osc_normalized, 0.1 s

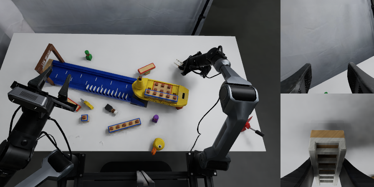R 493 -259 47, 33 38 -86, -78 63 -2, 31. L 226 221 423, 96 -28 -4, -28 -89 -35, 47. Camera -6 2 851, 38 -2 -92, -1 -100 2

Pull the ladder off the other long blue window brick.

[0.001, 0.000, 0.002, 0.000, 0.000, 0.000, 1.00, 0.004, -0.008, -0.013, 0.004, 0.006, -0.001, 0.05]
